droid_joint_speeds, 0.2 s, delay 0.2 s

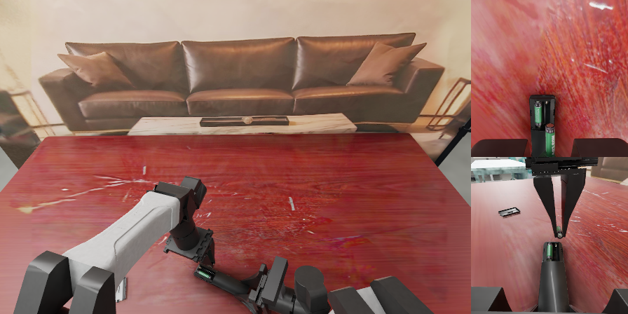R joints 14 114 26 66 -50 -18, 321 -21 9, 40 88 -25, 91 -41 0, 33. L joints -16 119 94 -63 6 -83, 366 57 68, 0 -11 -99, 92 -38 4, 8. Camera 81 -7 703, 73 1 -69, 1 -100 0

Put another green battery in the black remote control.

[0.00, -0.01, 0.00, -0.01, 0.00, 0.00, 0.73, -0.01, 0.05, -0.10, 0.11, -0.01, -0.04, 1.00]
